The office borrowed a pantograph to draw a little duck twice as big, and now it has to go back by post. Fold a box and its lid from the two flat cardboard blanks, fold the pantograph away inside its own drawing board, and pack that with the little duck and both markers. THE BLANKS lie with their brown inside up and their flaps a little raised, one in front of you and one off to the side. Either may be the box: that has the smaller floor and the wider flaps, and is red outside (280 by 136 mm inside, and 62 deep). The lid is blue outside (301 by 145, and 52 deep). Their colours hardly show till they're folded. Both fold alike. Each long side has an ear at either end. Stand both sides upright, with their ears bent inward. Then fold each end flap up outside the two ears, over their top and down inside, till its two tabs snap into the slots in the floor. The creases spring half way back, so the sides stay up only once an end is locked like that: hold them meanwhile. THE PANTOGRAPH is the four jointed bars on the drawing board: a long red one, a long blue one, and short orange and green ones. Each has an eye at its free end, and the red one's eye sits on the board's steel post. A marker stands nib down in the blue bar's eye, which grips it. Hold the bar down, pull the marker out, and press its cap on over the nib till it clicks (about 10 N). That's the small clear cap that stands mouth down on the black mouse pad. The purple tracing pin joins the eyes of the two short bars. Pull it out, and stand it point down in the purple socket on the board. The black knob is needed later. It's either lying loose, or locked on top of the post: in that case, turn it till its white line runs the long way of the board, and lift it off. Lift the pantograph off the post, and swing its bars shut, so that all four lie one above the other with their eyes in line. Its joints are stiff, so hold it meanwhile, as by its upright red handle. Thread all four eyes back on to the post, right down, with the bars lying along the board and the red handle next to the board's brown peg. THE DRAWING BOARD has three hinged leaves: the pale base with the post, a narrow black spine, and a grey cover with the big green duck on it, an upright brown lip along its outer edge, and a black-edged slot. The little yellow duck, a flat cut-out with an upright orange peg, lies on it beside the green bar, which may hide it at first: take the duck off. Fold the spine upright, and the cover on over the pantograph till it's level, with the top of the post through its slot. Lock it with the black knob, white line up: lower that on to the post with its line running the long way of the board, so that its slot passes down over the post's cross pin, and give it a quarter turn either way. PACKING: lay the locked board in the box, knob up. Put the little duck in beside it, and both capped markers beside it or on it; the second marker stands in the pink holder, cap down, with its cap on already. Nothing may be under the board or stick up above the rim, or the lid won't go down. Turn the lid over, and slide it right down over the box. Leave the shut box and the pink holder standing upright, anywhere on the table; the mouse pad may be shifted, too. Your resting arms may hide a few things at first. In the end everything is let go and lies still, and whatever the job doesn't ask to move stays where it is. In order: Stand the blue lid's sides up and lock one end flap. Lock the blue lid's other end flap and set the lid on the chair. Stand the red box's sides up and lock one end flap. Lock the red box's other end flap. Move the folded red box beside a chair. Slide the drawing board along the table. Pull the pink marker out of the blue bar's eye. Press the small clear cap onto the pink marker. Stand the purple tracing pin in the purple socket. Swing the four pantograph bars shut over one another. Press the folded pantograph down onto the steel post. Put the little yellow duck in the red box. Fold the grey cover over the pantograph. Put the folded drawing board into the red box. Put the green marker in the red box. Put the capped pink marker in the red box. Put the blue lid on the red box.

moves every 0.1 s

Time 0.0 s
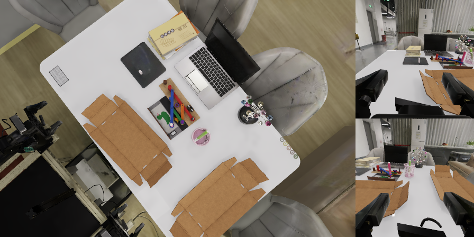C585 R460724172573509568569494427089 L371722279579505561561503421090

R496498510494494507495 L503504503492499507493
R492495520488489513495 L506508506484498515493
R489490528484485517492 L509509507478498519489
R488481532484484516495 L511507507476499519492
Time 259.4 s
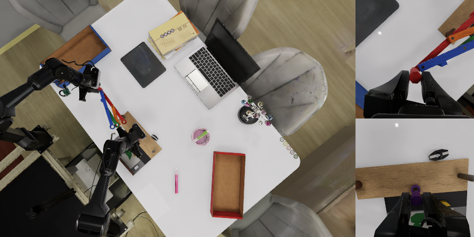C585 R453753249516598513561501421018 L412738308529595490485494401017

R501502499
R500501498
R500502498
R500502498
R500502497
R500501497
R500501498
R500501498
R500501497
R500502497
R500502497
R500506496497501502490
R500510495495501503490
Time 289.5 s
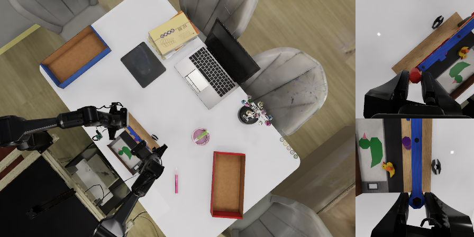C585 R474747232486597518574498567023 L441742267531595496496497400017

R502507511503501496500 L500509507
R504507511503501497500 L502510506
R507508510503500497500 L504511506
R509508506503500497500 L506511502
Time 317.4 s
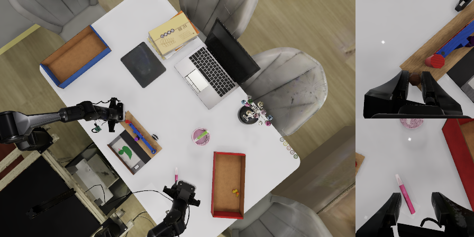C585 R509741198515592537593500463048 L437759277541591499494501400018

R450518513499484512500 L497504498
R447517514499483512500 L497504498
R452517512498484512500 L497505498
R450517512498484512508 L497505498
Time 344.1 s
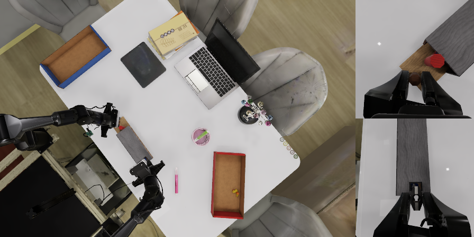C585 R467746221472586543581497558019 L430759270540592494484501401018

R498504498
R498504498
R498504498
R498504498
R498504498
R499503499
R499502499
hold
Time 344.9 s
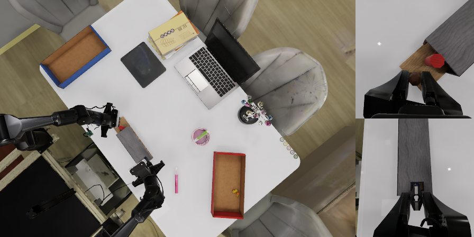C585 R466747220471586542581498559019 L430759270540592494484501401018

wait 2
R497501505
R495501510501501500490
R492501514
R492500517
R495502513
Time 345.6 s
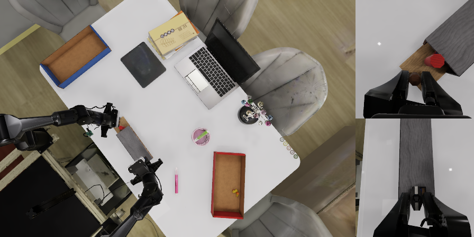C585 R464748222470586541580499560019 L430759270540592494484501401018

R499504510
R501502507
R501501506
R500501505
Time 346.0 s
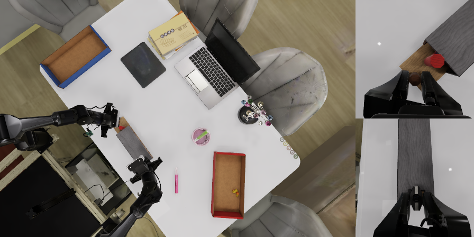C585 R464749223471586542581499559019 L430759270540592494484501401018

R500502504
R500503503
R499503502
R498503504
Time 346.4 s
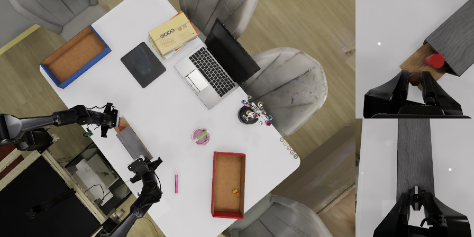C585 R464750224471586542581499559019 L430759270540592494484501401018

R498503505
R500503505
R503503505
R503504503
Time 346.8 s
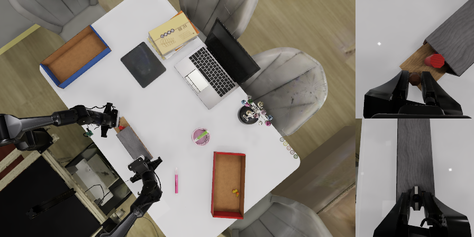C585 R463751224470586542581499559019 L430759270540592494484501401018

R503504502
R502503501
R501503500
R500503501
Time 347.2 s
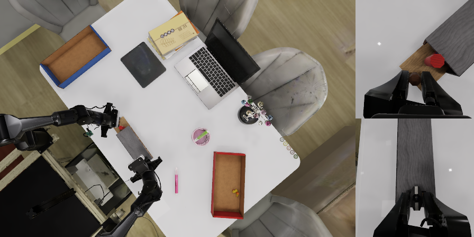C585 R463751224470586542581499559019 L430759270540592494484501401018

R499504502
R500504502
R501503502
R501503502
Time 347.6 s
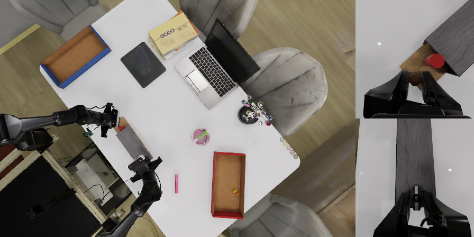C585 R463752224471586542581499559019 L430759270540592494484501401018

R501502502
R501502502
R501502502
R501502502
R501502502
R501502502
R501502502
R501502501
R501502501
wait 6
R501501501500511501490
R502501502500521501490
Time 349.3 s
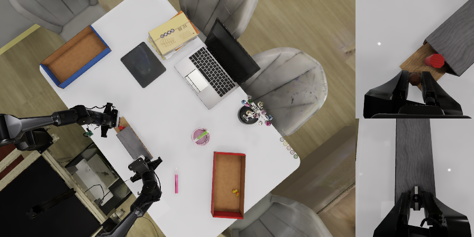C585 R463752224472585544583498555019 L430759270540592494484501401018

R504502502500529500490
R505503501500532500490
R507503501500532499490
R508504501500533498490
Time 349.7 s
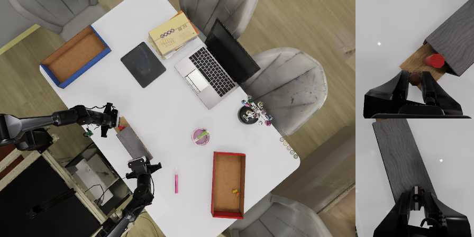C585 R463752224487585551596499526019 L430759270540592494484501401018

R510504502500533498490
R511503502501533497490
R512502504502532496490
R513501505503532496490
